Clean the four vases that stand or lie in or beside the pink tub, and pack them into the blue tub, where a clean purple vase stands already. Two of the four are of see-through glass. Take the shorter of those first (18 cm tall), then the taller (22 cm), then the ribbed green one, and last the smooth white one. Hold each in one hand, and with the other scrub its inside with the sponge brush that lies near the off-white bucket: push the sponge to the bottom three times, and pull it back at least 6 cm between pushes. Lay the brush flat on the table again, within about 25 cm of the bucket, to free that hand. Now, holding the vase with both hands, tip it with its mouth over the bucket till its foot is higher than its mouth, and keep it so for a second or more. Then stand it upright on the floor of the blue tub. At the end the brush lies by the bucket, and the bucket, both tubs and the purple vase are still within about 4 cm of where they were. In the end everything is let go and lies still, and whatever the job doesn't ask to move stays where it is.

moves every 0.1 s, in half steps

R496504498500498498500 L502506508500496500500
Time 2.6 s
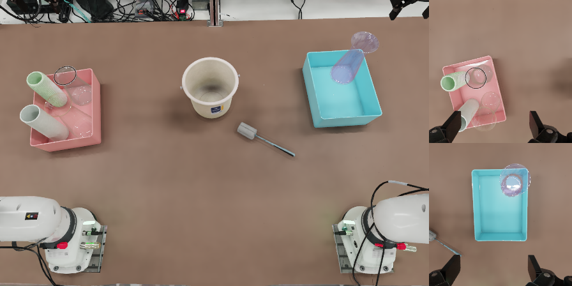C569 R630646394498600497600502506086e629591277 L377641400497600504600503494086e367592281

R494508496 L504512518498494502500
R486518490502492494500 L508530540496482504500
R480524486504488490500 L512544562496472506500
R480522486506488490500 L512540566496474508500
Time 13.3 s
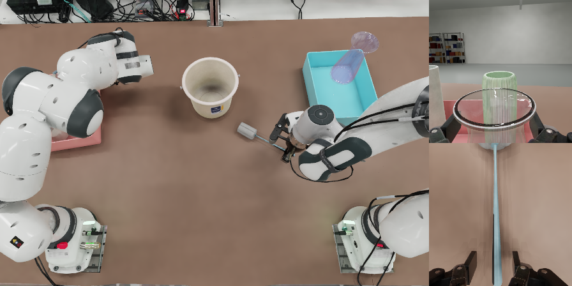C569 R568759335496600501552501586048e610597290 L344725402401508487487500599086e403636327

R500508510 L498504504
R500508510
R500508508
R498506506
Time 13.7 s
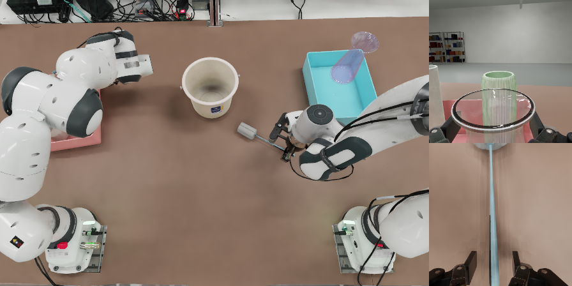C569 R568760336497600502553500585048e610597291 L344725403401508487487500599086e403636327

R498504502
hold
hold
hold
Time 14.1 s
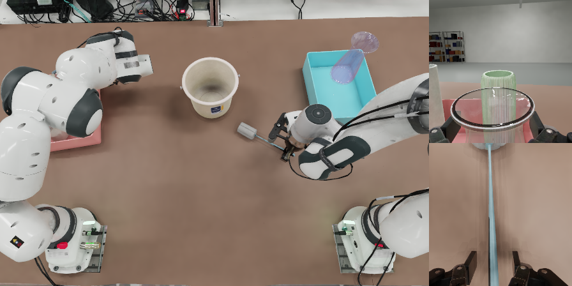C569 R568760336497600501553500585048e610598292 L344725403401509487487500599086e403636327

hold
hold
hold
hold
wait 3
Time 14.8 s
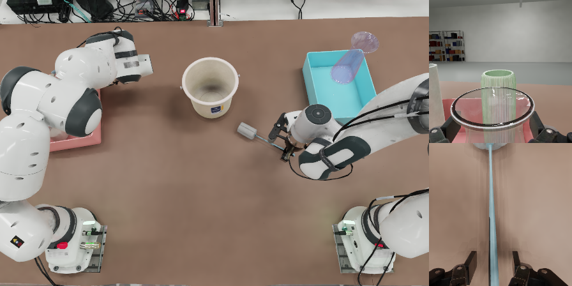C569 R568760336497600501553500585048e610598292 L344725403401509487487500599086e403635327

R500496500500500500460 L500500500500500500460
R500496500500500500460 L500500500500500500460
R500496500500500500460 L500500500500500500460
R502498500500500500468 L500500500500500500460
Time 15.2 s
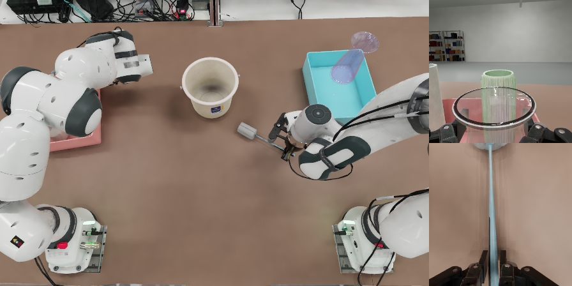C569 R568760336497600501553500585012e610598292 L344725403401509487487500599070e403635327

R502498500500500500483 L500500500500500500460
R502498500500500500492 L500500500500500500460
hold
hold
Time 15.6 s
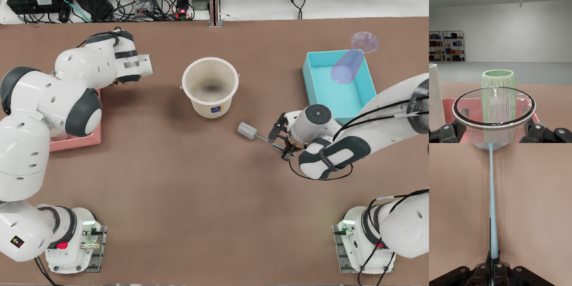C569 R568760336497600501553500585001e610598292 L344725403401509487487500599070e403635327

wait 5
R502492500 L498482496
R502486500 L498464492
R502464500 L498428484
R502444498 L496390476
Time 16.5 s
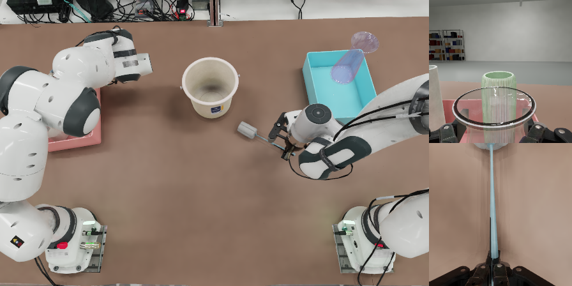C569 R568759336498600501553500585001e611597290 L344723403401510487487499599070e402633325

R500420492494502500499 L498352468
R500402488492502502499 L502326460
R502420490494500502499 L504360464494500504490
R500414488492502504499 L534372464494510508490
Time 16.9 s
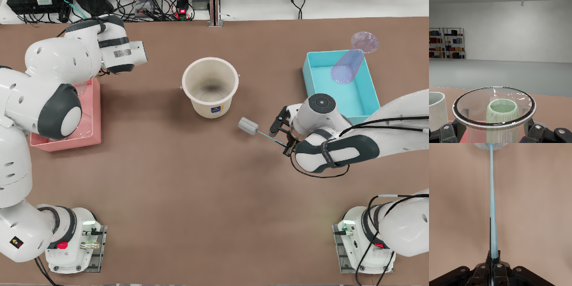C569 R567748336498600498554503584001e616593279 L344704400402512487487497599070e398620318

R498412482486504506499 L562382464494520512490
R496414478482504506499 L586402466494526518490
R490414482482504508499 L600418468494528518490
R488420486484504508499 L600432472494530518490
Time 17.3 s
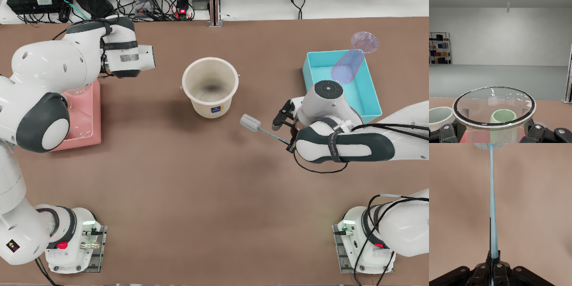C569 R568738333498600491557509582001e621591269 L354694397400508498498498600070e398613310

R490442490488504508499 L568448480496520516490
R490446490486504508499 L562458480498520514490
R488446488484504508499 L564462482500520514490
R484438486480506510499 L576462480500522516490
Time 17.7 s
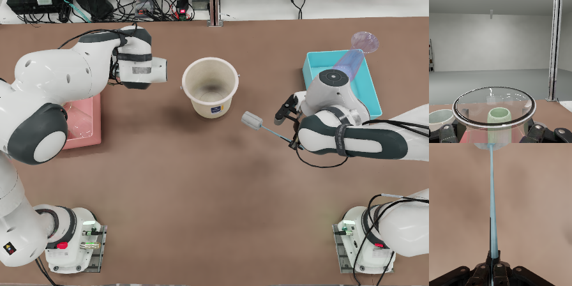C569 R568728331497599484560515579001e624590263 L367691395401504513513500599070e401610304

R482446492484504510499 L564462482500518514490
R480442492484504510499 L572462478502518514490
R480438488484504510499 L574464478502518514490
R478432484482506510499 L582466476502520516490
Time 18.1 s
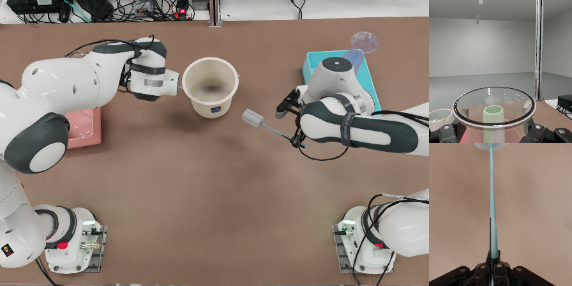C569 R567721329495597477561521576001e626590261 L379690393403500524524501597070e403610301

R480442490484504510499 L566468480502516514490
R478438490484506510499 L570470478502516514490
R478434488482508510499 L574472476502516514490
R476428486480508508499 L582474474502518516490
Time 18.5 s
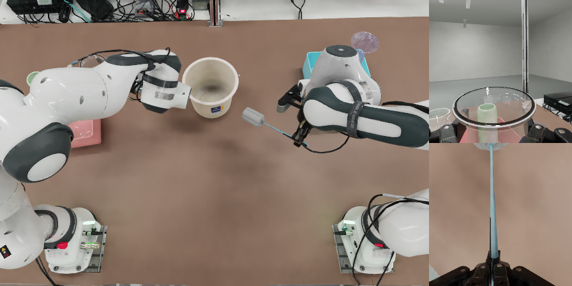C569 R566713328494595471562527574001e627590259 L389690391405497532532502595070e406610298

R476438490484508508499 L566474478502514514490
R474436490484510508499 L570476476502514516490
R472432488482510508499 L574480476502514516490
R472424486478512506499 L584482474504516516490
